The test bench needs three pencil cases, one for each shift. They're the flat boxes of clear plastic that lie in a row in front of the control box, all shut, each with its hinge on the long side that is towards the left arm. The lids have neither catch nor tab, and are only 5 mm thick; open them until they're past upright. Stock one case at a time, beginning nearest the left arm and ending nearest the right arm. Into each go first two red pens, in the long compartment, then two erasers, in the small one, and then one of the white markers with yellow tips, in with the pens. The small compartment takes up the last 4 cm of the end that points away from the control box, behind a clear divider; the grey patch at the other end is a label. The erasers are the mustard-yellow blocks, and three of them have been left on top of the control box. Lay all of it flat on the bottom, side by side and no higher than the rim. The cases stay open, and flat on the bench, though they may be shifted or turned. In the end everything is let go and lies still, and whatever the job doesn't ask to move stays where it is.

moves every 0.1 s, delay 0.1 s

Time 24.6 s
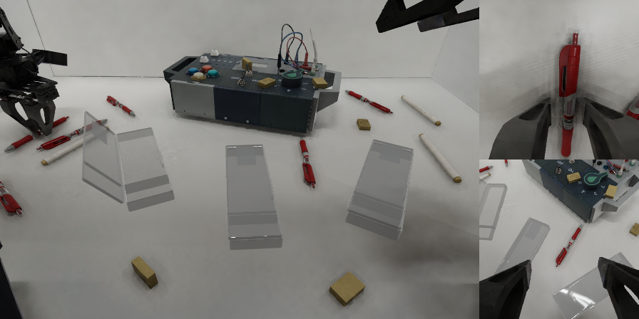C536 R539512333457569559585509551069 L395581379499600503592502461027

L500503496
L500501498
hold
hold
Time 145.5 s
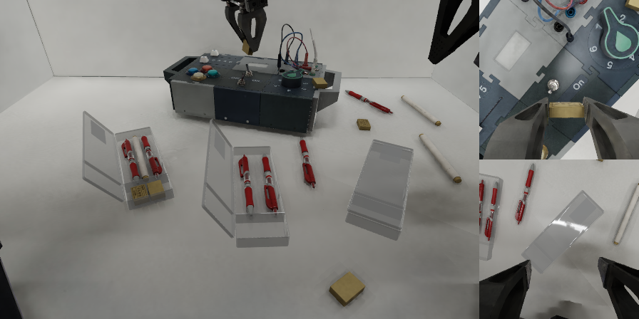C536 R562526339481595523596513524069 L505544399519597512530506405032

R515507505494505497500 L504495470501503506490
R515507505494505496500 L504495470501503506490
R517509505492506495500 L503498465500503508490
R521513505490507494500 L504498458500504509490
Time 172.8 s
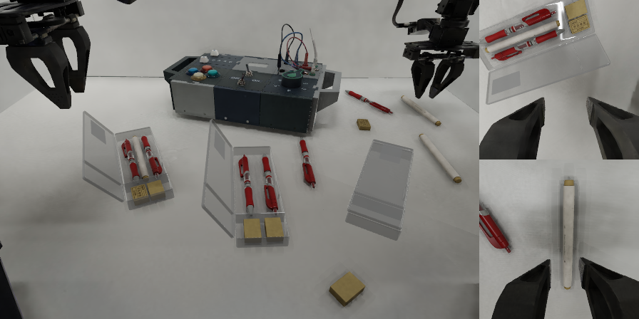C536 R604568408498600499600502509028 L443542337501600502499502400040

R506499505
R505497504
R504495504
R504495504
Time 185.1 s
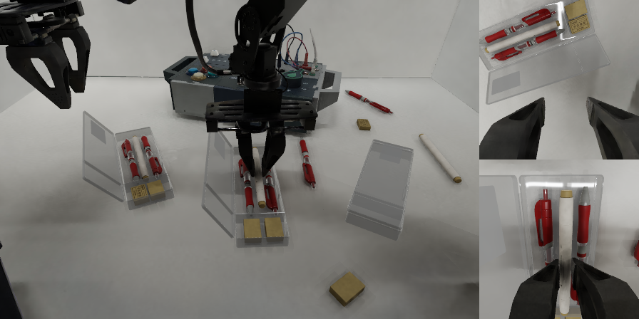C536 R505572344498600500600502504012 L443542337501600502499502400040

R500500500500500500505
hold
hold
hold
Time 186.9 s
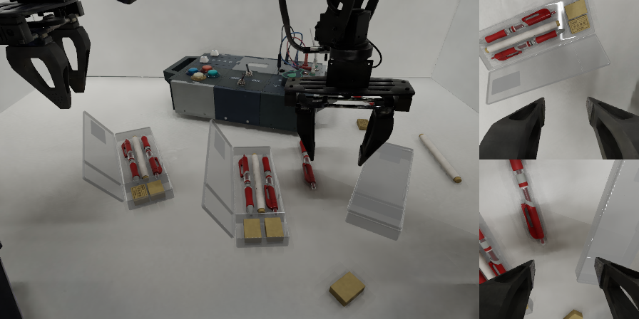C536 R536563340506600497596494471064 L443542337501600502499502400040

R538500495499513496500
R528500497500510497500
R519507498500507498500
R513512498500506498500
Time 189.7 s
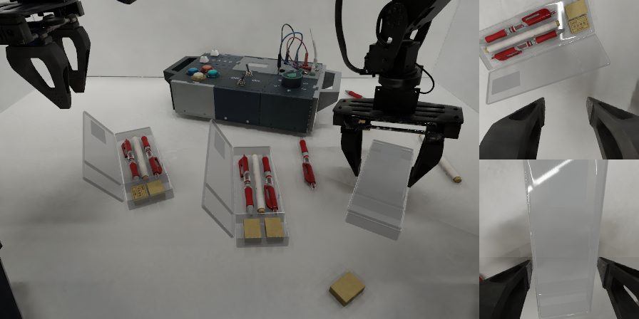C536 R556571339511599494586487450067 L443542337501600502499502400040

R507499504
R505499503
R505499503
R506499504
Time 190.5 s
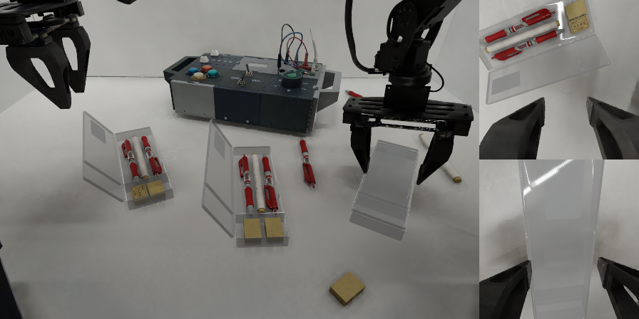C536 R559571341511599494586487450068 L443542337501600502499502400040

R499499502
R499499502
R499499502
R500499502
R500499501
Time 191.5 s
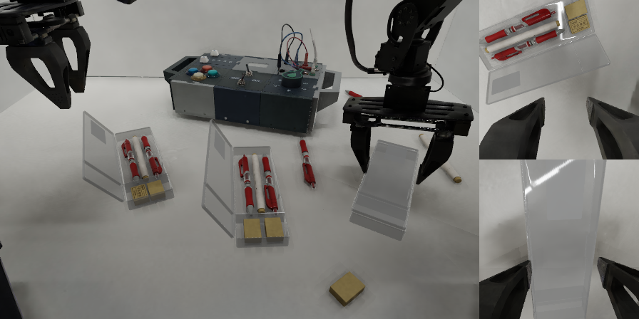C536 R559571341510599495586488451068 L443542337501600502499502400040

R502504497501502503500
R502504497502501504500
R502503497502501504500
R503503497502501505500
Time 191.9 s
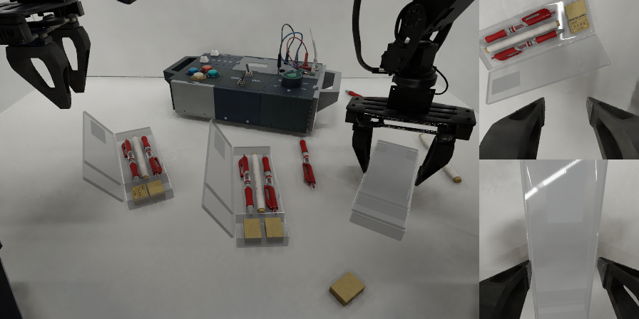C536 R559572341506600498586494450068 L443542337501600502499502400040

R503503496502501505500
R502503496501501503500
R502502496
R501502496
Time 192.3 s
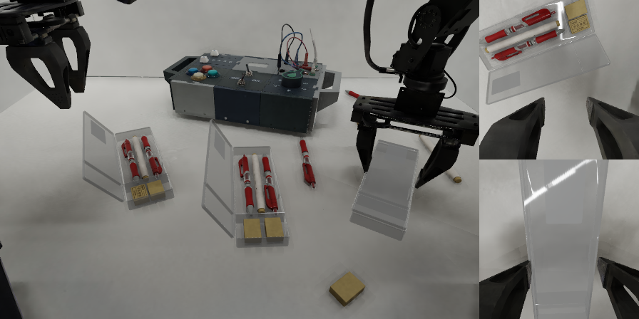C536 R560572341502600500586498450068 L443542337501600502499502400040

R501502496
R501502496
R501501497
R501501498
R501501497
R501501498
R501501498
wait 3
R501501499500500500491
R501501499500500500491
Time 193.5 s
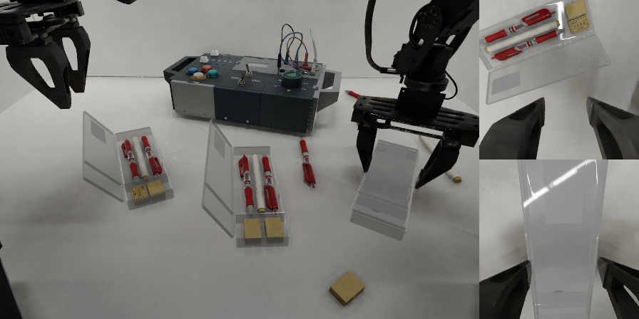C536 R560572341501600500586499449066 L443542337501600502499502400040

R501501499500500500493
R500500499500500500493
R501501499499500500493
R500497499497500496490
R499493499495500492490
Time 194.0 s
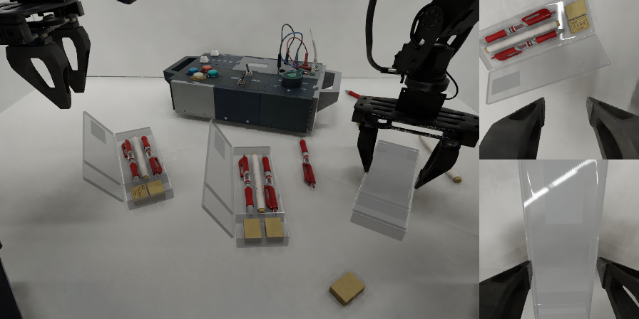C536 R560572341502600499586498449066 L443542337501600502499502400040

R497491501491500486490
R494491505490499483490
R492490508489498482490
R491490509489498481490
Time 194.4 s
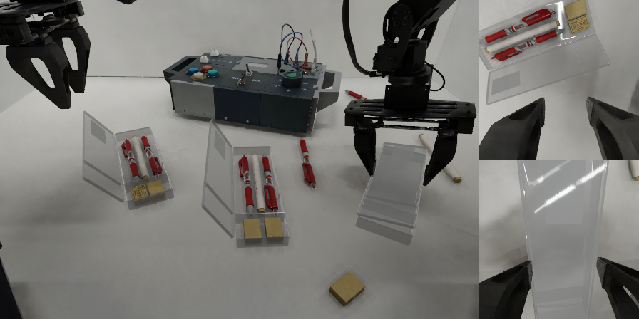C536 R561570339522597486583474450066 L443542337501600502499502400040

R491491509489499481490
R490491510490499481490
R489491510490499481490
R488491511490499481490
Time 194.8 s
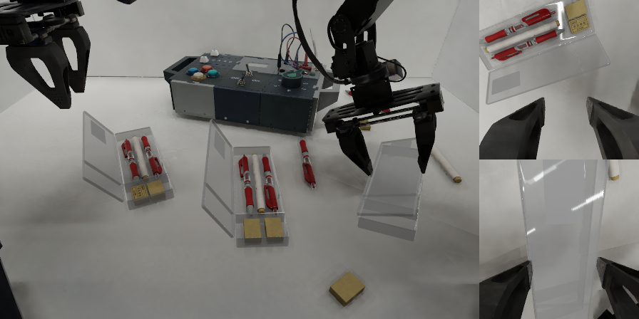C536 R560569340542587473575450456066 L443542337501600502499502400040

R488491511490499482490
R488492510491499482490
R490494509495500488490
R490494509496500490490
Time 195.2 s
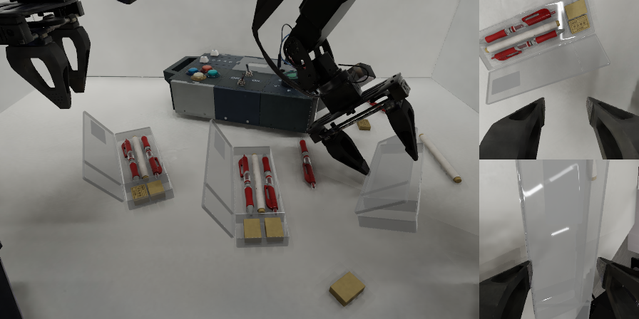C536 R558567341561569461560427467066 L443542337501600502499502400040

R490494509495500489490
R490495508496499490490
R490495508497499492490
R491496507500499496490
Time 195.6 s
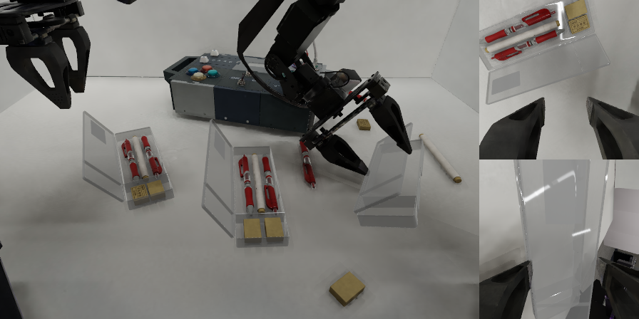C536 R557567342568558456551419472066 L443542337501600502499502400040

R492496508
R492497508503499501490
R492497508504499501490
R492498508504499501490
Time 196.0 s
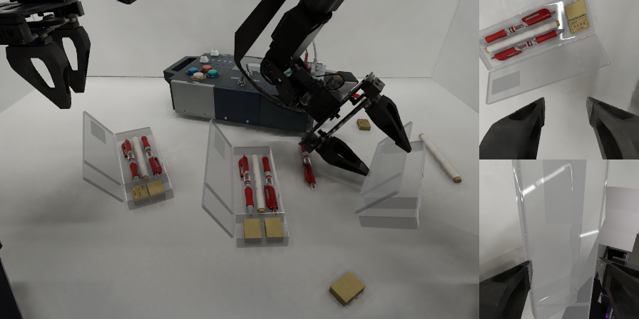C536 R557567341570555454548416474066 L443542337501600502499502400040

R492497508504499501490
R493498507504499501490
R495498505503499501490
R497498504
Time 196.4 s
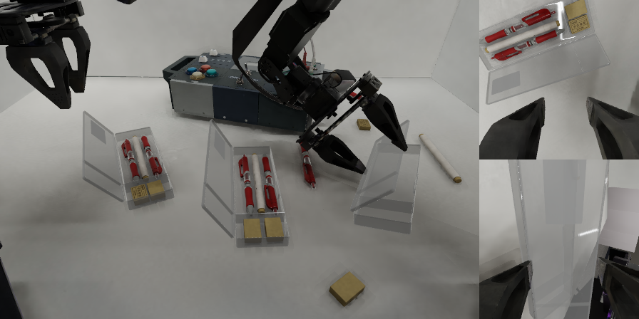C536 R556566343570556455549417473066 L443542337501600502499502400040

R498498503
R498498502
R498498501
R499498501
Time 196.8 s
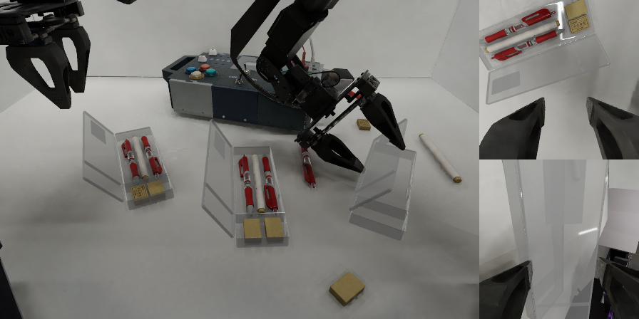C536 R556566343570556456549417473066 L443542337501600502499502400040

R500498501
hold
hold
hold
hold
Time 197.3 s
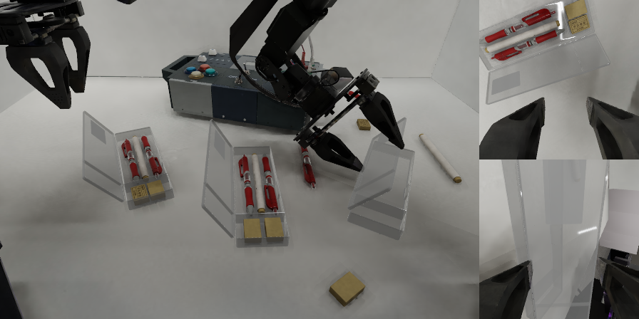C536 R555566343570556457549417472066 L443542337501600502499502400040

R500500500500500500514
hold
hold
hold
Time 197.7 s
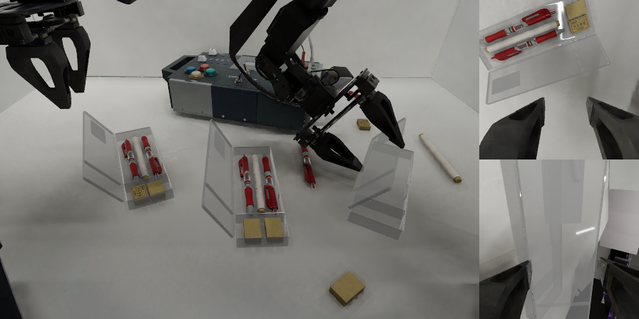C536 R555566344570557457549418472067 L443542337501600502499502400040

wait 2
R496497502
R492494505
R492490505504500507500
R496487502509500514500
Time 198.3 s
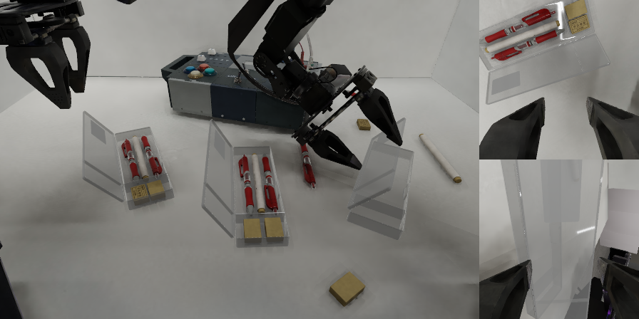C536 R553564345569559458551419471068 L443542337501600502499502400040

R502487497512500519500
R509492491510501520500
R517506487509502519500
R522518485509503519500
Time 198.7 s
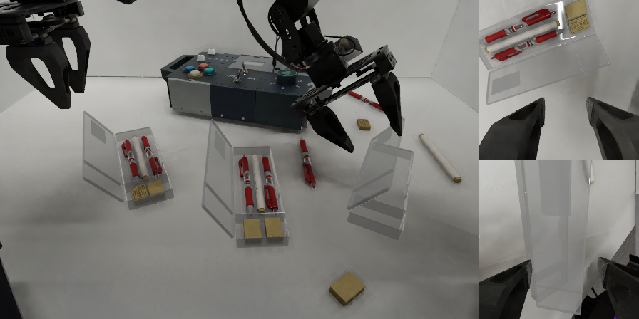C536 R553559345552580471570440460068 L443542337501600502499502400040

R517524488510502519500
R510523490510502519500
R506518492510502519488
R505516492509502519488
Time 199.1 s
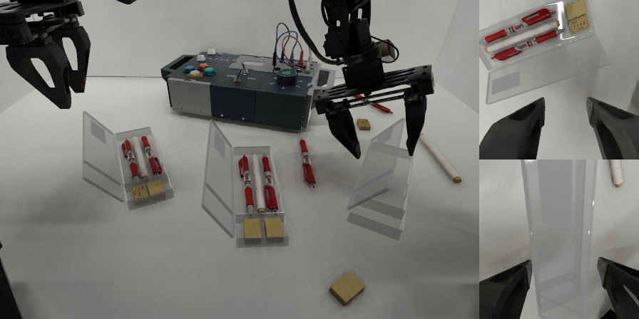C536 R555564344534593483580462454065 L443542337501600502499502400040

R507511492505502512478
R508507491500502505485
R506505491497502501486
R503504492497501500492
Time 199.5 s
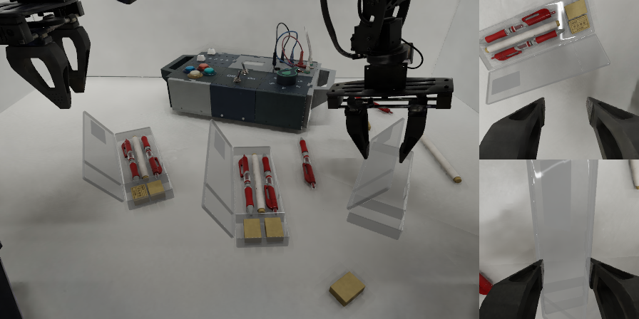C536 R556565344520598491584478451041 L443542337501600502499502400040

R502500493497501499485
R501495494496501499488
R498493496496501499486
R496492498497501500491
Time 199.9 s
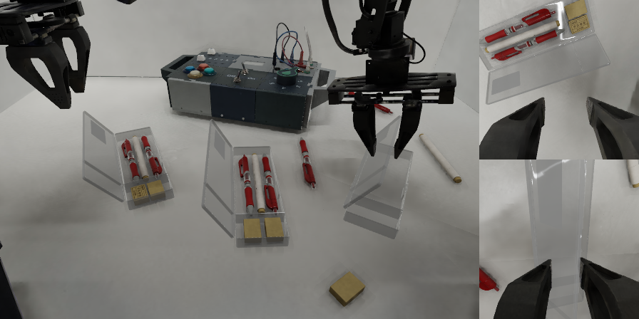C536 R555562344520597490584478450022 L443542337501600502499502400040

R494495500497501500489
R493498501498501500493
R492502502498501500493
R492504502497501500495
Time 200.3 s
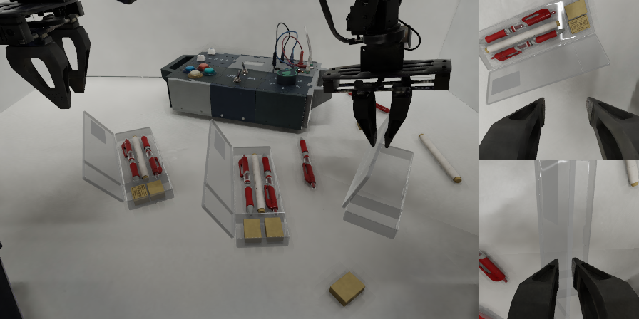C536 R553559346520598491584479451011 L443542337501600502499502400040

R492506501497501499489
R492509501497501499491
R494511500493501493500
R496511499489501487500
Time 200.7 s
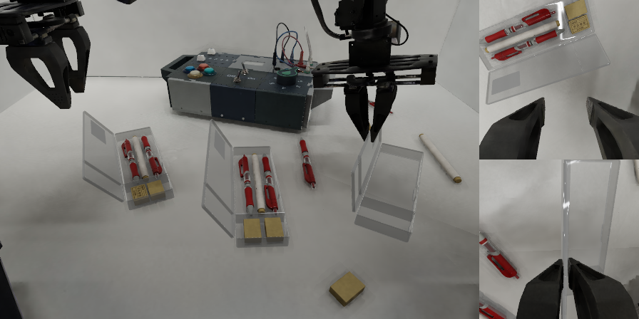C536 R549559348521597490584477451004 L443542337501600502499502400040

R497512498486501483500
R498512498486501482496
R499512498486501482496
R500512497486501482496
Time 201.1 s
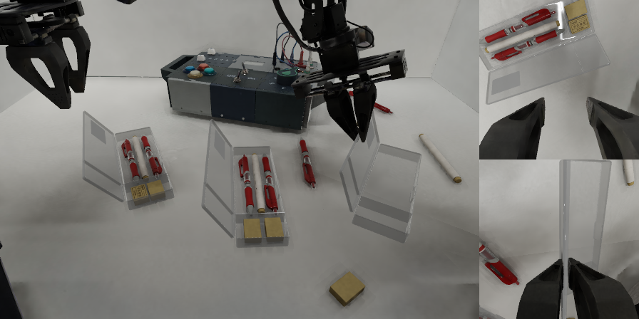C536 R547560349537591480578458454004 L443542337501600502499502400040

R502510496490501488524
R503509495494502494524
R504508496496502497518
R504508496497502498500
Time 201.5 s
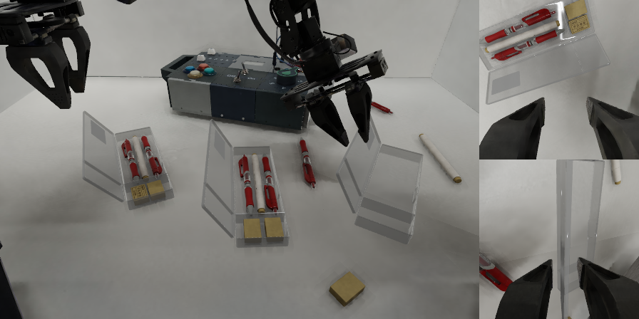C536 R546562350547584473573446458027 L443542337501600502499502400040

R504507495497502498500
R504507495497501498500
R503505496497501499500
R498495500
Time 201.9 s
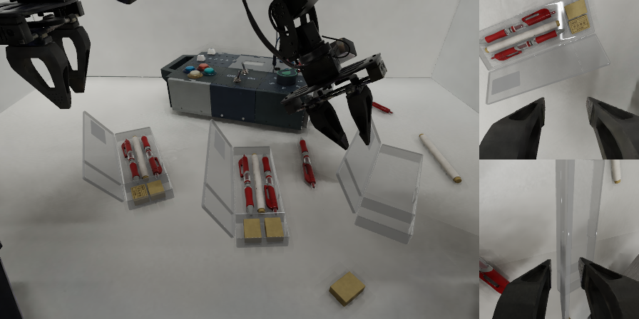C536 R547563349548583472572444459027 L443542337501600502499502400040

R492486505
R489471508
R488460508
R491453505
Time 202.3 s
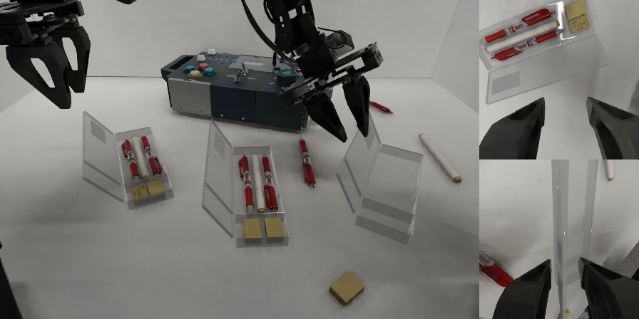C536 R545556350549582469570442458027 L443542337501600502499502400040

R494452503
R496467502
R497483501
R497493501
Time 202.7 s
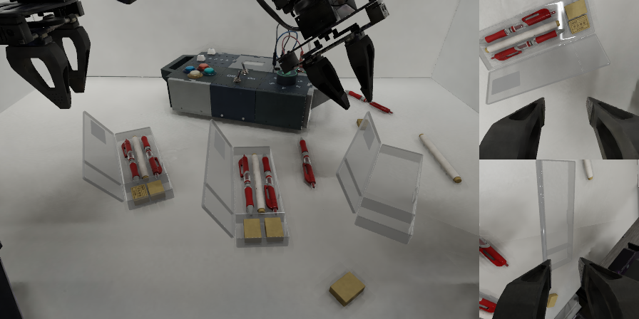C536 R544546351549582469570442458027 L443542337501600502499502400040

R497495501
R497495501
R497495501
R497496501
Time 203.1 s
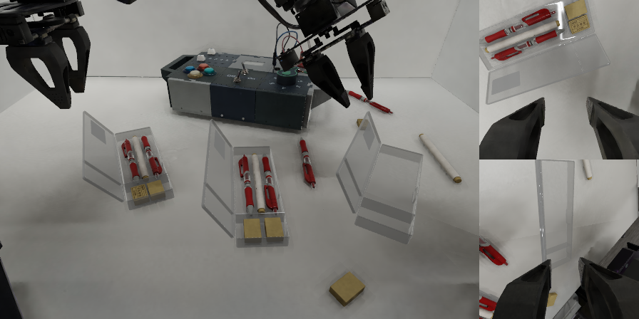C536 R544545351548582470571443458027 L443542337501600502499502400040

R498497501
hold
hold
hold
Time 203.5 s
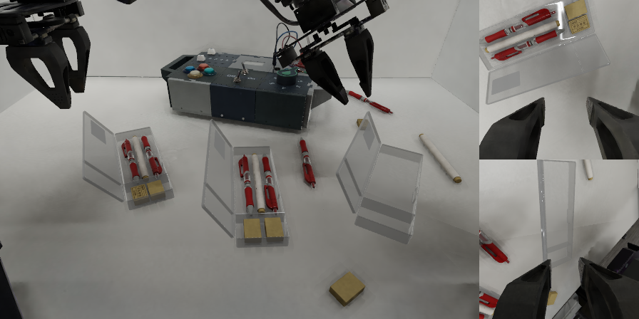C536 R543544351548582470571443459027 L443542337501600502499502400040

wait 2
R502489502
R503478505
R510477516500495505500
R517481527499491510500
R517489525499493508500
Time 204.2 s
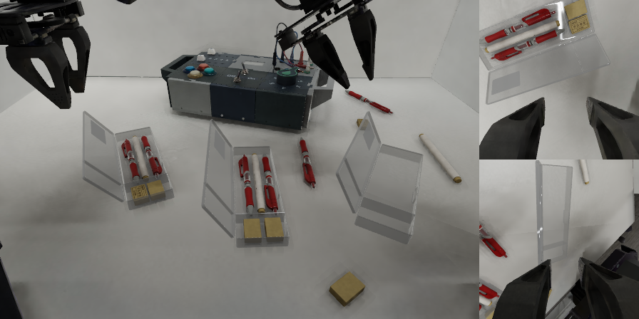C536 R544537355545585473578447466027 L443542337501600502499502400040

R519495528500494507500
R519499532500492508500
R521501538500491509500
R518502527500496506500
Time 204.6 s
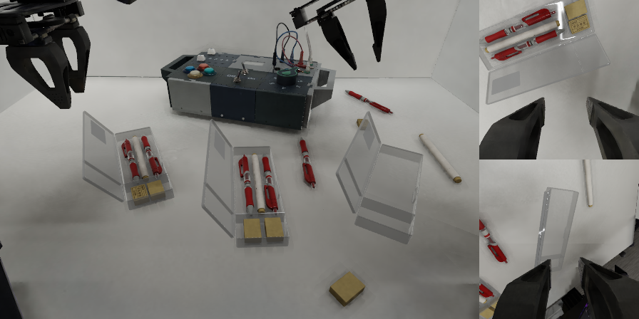C536 R549535366539589477586456475027 L443542337501600502499502400040

R518505527500495505500
R519505531499492507500
R522506537499490508500
R519506526499495505500
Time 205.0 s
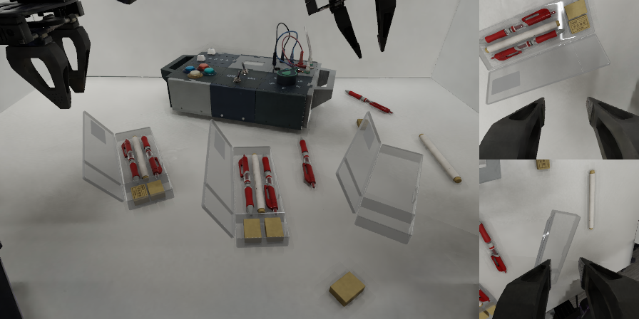C536 R553534374534592480591462483027 L443542337501600502499502400039

R518506526500495505500
R518506531500492507500
R521506537500490509500
R519506527500495506500
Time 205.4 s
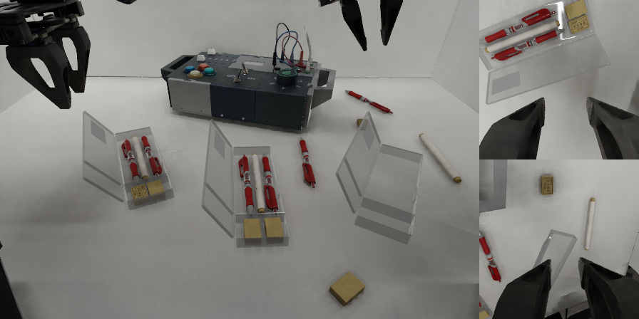C536 R559534385528595484596471495027 L443542337501600502499502400039

R519505527500495506500
R518505531500491507500
R521505536500489508500
R518506526500494505500
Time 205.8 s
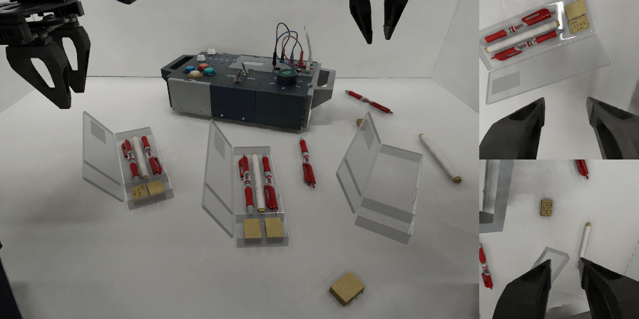C536 R563534394523596486597478504027 L443542337501600502499502400039

R519510526501494506500
R517515530501491507500
R518517532502490508500
R520524529502490508500
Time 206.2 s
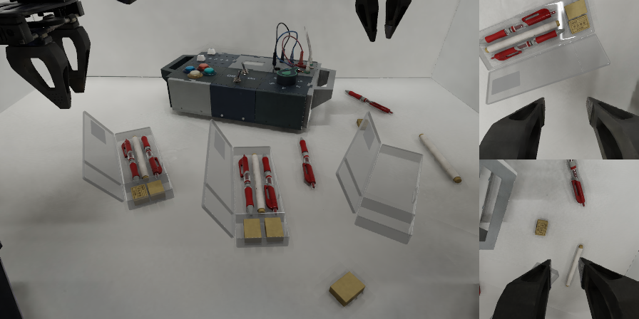C536 R568537405516598490598486517027 L443542337501600502499502400039

R518531527503490508500
R516536526503489508500
R515538524503489508500
R514539523503489508500
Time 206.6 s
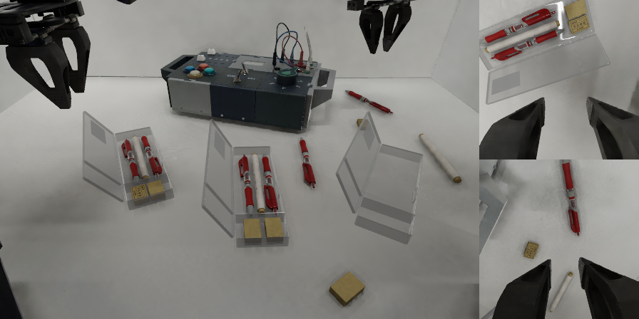C536 R572545412509599494595493529027 L443542337501600502499502400039

R513537520503490508500
R511527515503494506500
R507524510502496504500
R505523506502497503500
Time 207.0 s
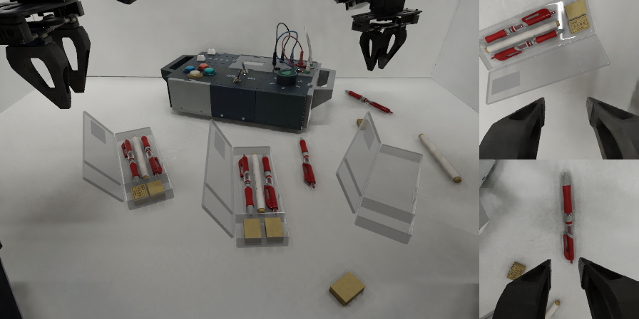C536 R575556417502600497591499541027 L443542337501600502499502400039

R504523504502497503500
R504521503501498502500
R504520500
R505518499499500502500
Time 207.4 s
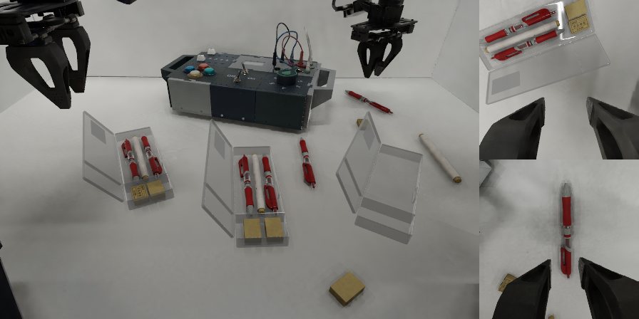C536 R575561419501600500590499544027 L443542337501600502499502400039

R504516499500499502500
R504516499
R505516499500499502500
R504516498
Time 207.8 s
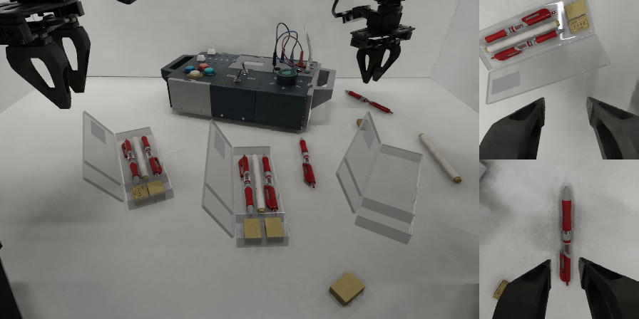C536 R575564420500600501589500546027 L443542337501600502499502400039

R504513497
R504510497
R504509497
R504508497
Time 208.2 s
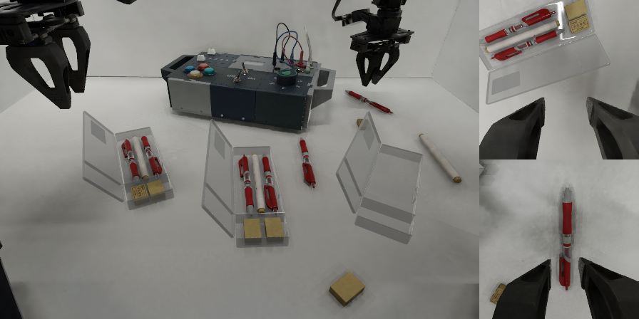C536 R575565420499600501588500547027 L443542337501600502499502400039

R504507497
R504507497
R504506498
R502504498
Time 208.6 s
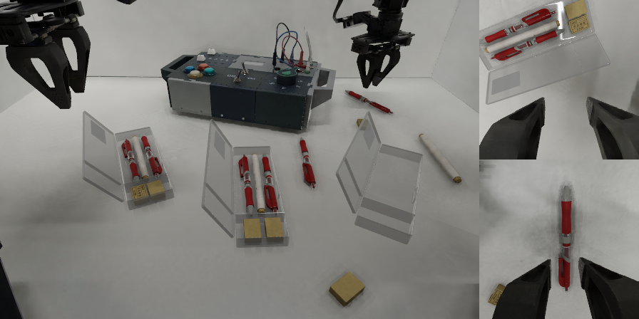C536 R576566419498600501589501546027 L443542337501600502499502400039

R500502499
hold
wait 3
R501508501
R501514502499499500500
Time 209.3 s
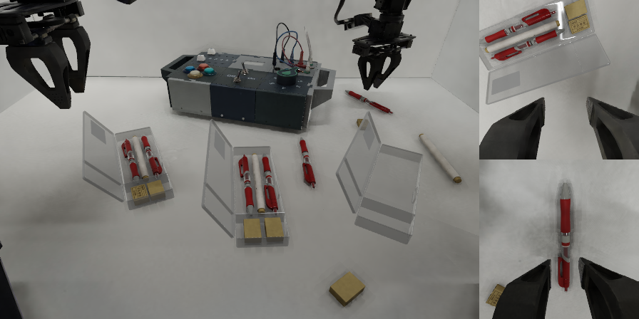C536 R576568419498600500589502546027 L443542337501600502499502400039

R502516503
R502512506
R502507507
R502504506
